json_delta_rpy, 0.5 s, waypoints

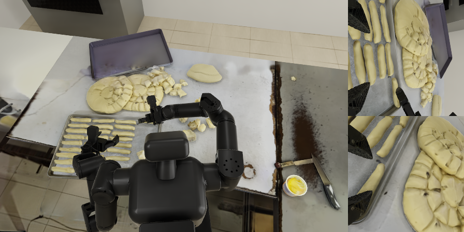R 504 144 66, 38 42 -83, 35 -89 -29, 67. L 374 337 169, 78 -21 -60, -27 -96 -1, 95. Camera -200 -35 1274, 51 -1 -86, -6 -100 -3

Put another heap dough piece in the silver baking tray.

{"right": {"position": {"x": -2.1, "y": 0.9, "z": 36.5}, "rotation": {"roll": 0.0, "pitch": -0.5, "yaw": 0.0}, "grip": 0.77}}
